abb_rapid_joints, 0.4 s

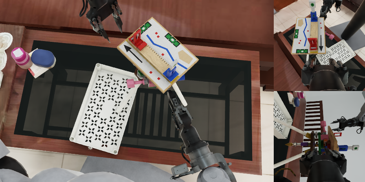R joints -29 37 -63 105 -41 -19 34, 401 16 286, 67 74 -5, 5 2 100, 26. L joints -58 -43 111 -82 -47 -11 66, 474 239 365, -14 -38 -91, -93 36 0, 47. Camera 120 -5 1193, 26 12 -96, 43 -90 0
T_ROB_R: MoveAbsJ [-29.3,37.0,-62.9,105.1,-40.7,-19.2,33.8], vmax, fine, tool0;
T_ROB_R: g_MoveTo 26.3;
T_ROB_L: MoveAbsJ [-57.6,-43.0,111.0,-82.1,-47.2,-10.8,66.1], vmax, fine, tool0;
T_ROB_L: g_MoveTo 46.5;

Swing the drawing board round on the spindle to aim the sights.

T_ROB_R: MoveAbsJ [-30.7,39.8,-62.7,102.4,-41.8,-21.1,36.5], vmax, fine, tool0;
T_ROB_R: g_MoveTo 26.0;
T_ROB_L: MoveAbsJ [-55.1,-42.9,111.1,-80.3,-47.4,-12.8,65.6], vmax, fine, tool0;
T_ROB_L: g_MoveTo 46.7;
